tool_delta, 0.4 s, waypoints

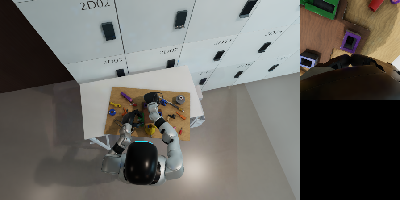R 20 1120 418, 1 100 2, -46 -1 89, 0, tips -25 84 130, -23 89 123, -55 42 57. L -35 1087 293, 87 49 7, -8 0 100, 24, tips 26 66 128, 31 99 126, 56 43 50. Camera 1181, 1 93 36, 100 -1 0

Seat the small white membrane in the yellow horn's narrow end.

R470448481493518515501t500500500i500500500 L488508454502503505506t500501500i500500500
